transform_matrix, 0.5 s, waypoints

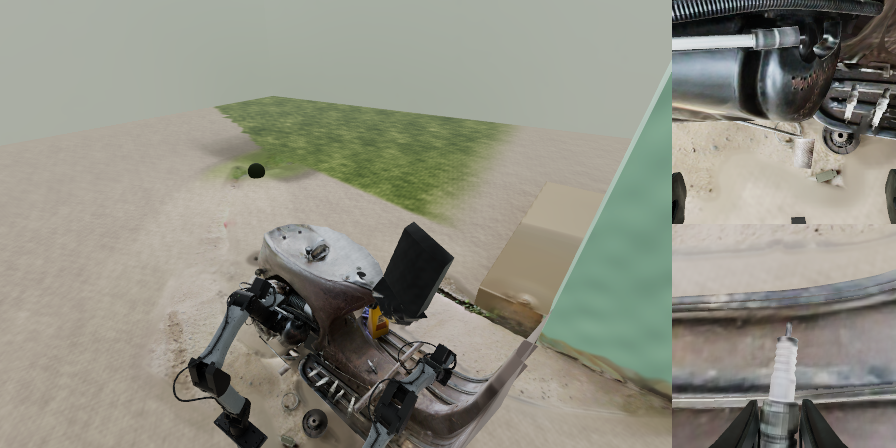R 619 -327 57, 62 -9 -78, -17 -98 -2, 22. L 273 273 310, 48 -1 -88, -1 -100 1, 98. Camera -298 -414 1273, 71 48 -51, 56 -83 0
right matrix: 0.764 -0.173 0.621 0.619 -0.148 -0.985 -0.092 -0.327 0.627 -0.021 -0.778 0.057; gripper: 0.022
left matrix: 0.876 -0.010 0.483 0.273 -0.004 -1.000 -0.014 0.273 0.483 0.011 -0.876 0.310; gripper: 0.098

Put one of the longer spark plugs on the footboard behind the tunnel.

right matrix: 0.782 -0.186 0.594 0.616 -0.150 -0.982 -0.111 -0.329 0.605 -0.003 -0.797 0.015; gripper: 0.007
left matrix: 0.876 -0.010 0.483 0.273 -0.003 -1.000 -0.014 0.273 0.483 0.011 -0.876 0.310
